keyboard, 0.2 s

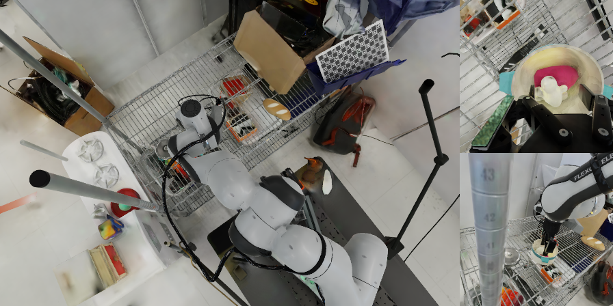R -128 1258 366, 0 100 0, 4 0 -100, 68. Camera 1271, 0 97 23, 100 0 0

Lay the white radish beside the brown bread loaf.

> d1 r35 x1
